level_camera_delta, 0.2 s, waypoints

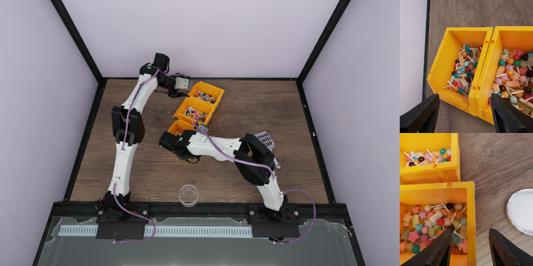R -9 854 453, 25 74 62, 87 11 -48, 38. L -57 804 707, 72 67 20, -11 40 -91, 55. Camera 953, 0 86 50, 100 0 0

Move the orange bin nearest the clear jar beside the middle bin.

R508539519499500498501 L500501501500499500499
